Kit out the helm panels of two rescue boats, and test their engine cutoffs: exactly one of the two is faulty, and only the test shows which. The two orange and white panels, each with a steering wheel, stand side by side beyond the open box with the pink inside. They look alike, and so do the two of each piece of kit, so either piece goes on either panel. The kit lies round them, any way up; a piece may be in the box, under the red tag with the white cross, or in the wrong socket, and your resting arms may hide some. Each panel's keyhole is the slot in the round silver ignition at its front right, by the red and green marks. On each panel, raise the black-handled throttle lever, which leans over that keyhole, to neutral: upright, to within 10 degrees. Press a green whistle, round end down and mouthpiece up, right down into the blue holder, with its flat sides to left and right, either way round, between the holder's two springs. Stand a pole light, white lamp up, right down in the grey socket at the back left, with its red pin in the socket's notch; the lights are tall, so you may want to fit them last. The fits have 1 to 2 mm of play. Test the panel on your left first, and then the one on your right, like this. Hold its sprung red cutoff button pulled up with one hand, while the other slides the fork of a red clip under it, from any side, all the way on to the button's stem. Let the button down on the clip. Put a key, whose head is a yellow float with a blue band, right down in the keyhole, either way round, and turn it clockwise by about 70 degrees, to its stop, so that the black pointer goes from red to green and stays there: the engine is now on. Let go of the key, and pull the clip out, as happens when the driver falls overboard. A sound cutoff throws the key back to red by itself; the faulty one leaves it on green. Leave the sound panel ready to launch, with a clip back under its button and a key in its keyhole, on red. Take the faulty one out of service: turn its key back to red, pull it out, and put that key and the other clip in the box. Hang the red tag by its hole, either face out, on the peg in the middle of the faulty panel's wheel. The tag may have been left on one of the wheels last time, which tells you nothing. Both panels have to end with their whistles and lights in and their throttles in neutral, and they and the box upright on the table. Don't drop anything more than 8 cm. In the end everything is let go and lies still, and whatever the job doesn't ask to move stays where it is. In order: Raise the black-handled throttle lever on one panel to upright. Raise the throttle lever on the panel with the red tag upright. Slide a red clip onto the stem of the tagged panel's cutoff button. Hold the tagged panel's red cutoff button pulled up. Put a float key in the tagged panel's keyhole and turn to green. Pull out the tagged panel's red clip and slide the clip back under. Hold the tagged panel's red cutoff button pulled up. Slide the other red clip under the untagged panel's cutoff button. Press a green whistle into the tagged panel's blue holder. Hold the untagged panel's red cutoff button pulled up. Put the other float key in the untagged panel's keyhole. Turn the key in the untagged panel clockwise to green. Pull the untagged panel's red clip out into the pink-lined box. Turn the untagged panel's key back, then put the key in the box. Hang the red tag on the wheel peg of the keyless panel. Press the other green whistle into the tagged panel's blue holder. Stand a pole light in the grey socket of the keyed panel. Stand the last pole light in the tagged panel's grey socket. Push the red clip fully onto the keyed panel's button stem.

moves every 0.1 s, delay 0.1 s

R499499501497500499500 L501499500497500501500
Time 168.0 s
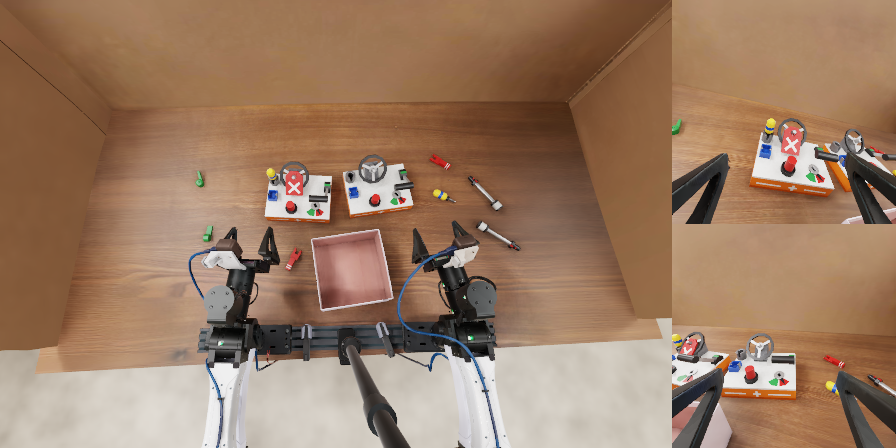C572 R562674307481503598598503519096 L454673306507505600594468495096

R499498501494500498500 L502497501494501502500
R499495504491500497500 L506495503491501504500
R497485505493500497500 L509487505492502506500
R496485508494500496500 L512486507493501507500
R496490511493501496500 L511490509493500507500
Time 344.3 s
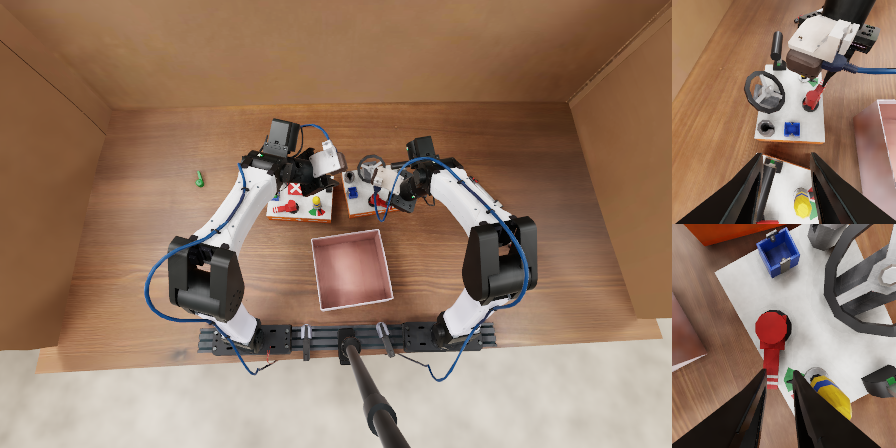C572 R540706339466593517532494595023 L503681342568568526527510404040

R496517491497502498500
R497515490497501498500
R497514490497501497500
R498514489496501497500
R498514489496501497500
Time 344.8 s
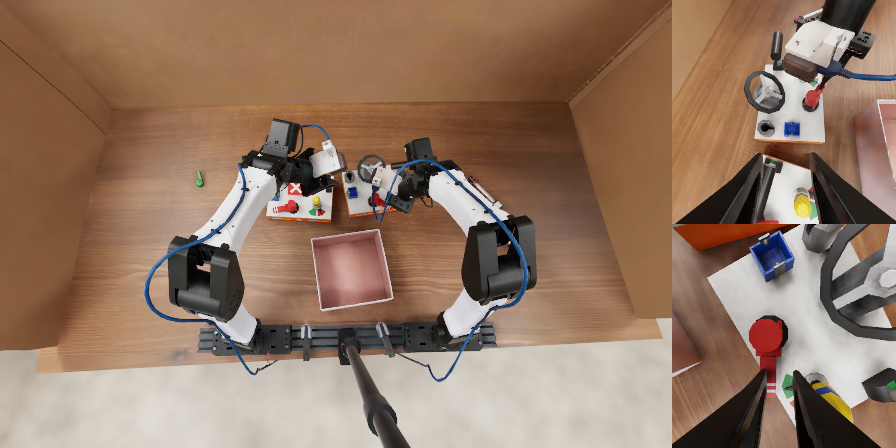C572 R540707339466592519534493594023 L503681342568568526527510404040

R498514489497500497500
R498514489497500497500
R498512489496500498477
R498511490496500498477
R500510494498500498494
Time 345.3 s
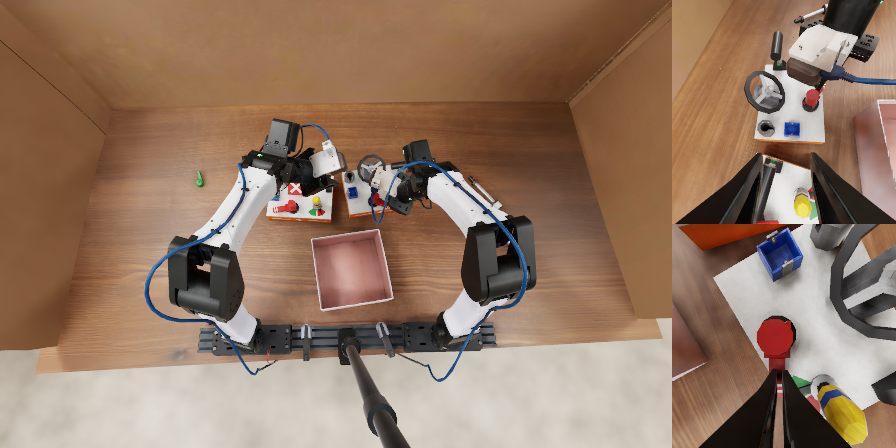C572 R539707338466592518534495594003 L503681342568568526527510404040

R502510496499500497500
R502510496499500497500
R502510496499500497500
R502511496499500497500
R502510496499500497500
R509506496500501497500
R517503495501502498500
R522504493
R525505490
R527504488498501496500
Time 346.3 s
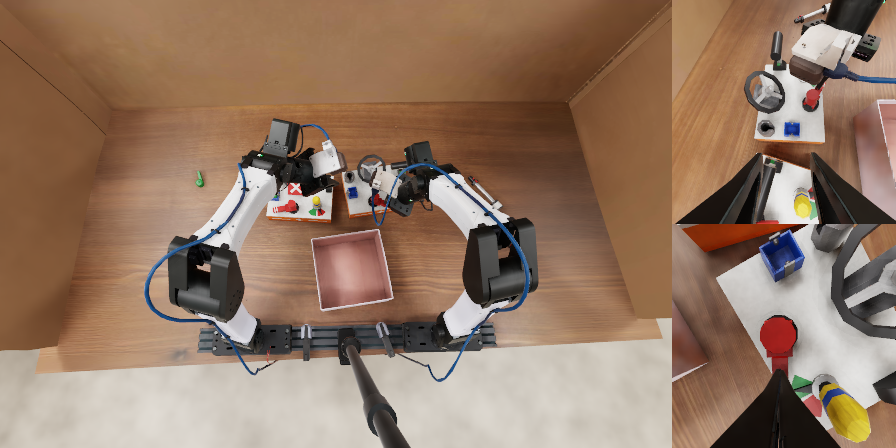C572 R540708337465592519535494594000 L503681342568568526527510404040

R525503488498500496500
R522502490499500496500
R520500490500500496500
R518497491500500496500
R517493492500500497500
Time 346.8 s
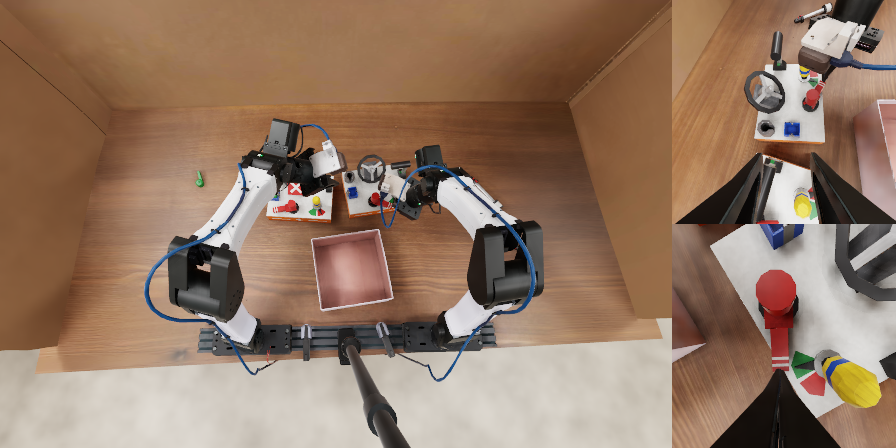C572 R546709334467593516535496594000 L503681342568568526527510404040

R516490494
R513487499503500499500
R510487500504499499500
R508487501504499499500
R507486502505500499500
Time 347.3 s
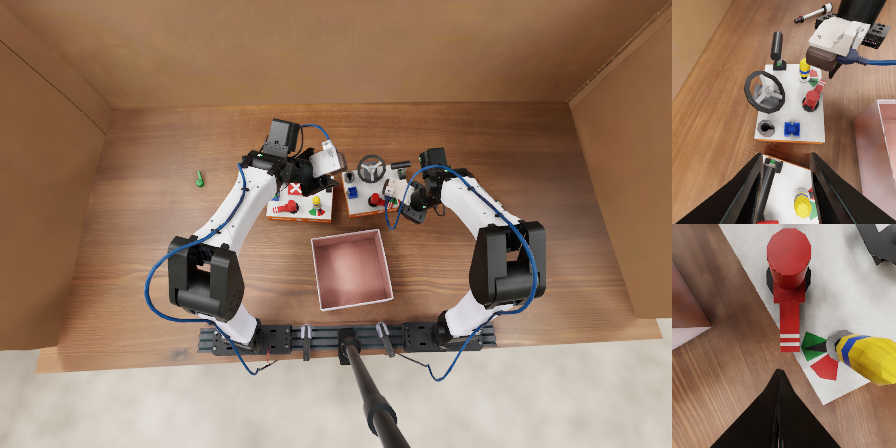C572 R549710332468594513534499594000 L503681342568568526527510404040

R506486502505500499500
R506486502505500499500
R506487502504500500500
R505490502503501500500
R503495501
